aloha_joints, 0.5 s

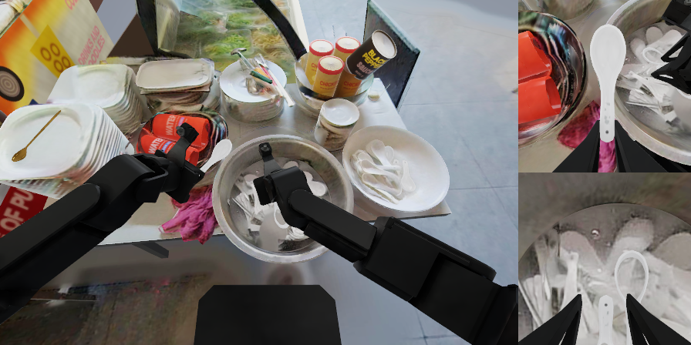R joints -21 10 60 -87 -23 -37 64, 499 0 72, 39 15 -91, 35 -94 0, 45. L joints 12 -44 -41 116 40 12 -55, 477 168 188, 50 -36 -79, -58 -82 0, 14. Torso joints 0. Base. Camera 220 28 638, 50 0 -87, 0 -100 -1
[0.212, -0.762, -0.718, 2.020, 0.695, 0.202, -0.960, 0.14, -0.359, 0.177, 1.043, -1.524, -0.403, -0.646, 1.126, 0.45, 0.000, 0.000, 0.000, 0.000]

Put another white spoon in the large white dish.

[0.212, -0.763, -0.718, 2.020, 0.695, 0.202, -0.960, 0.00, -0.352, 0.176, 1.039, -1.520, -0.403, -0.646, 1.125, 0.46, 0.000, 0.000, 0.000, 0.000]
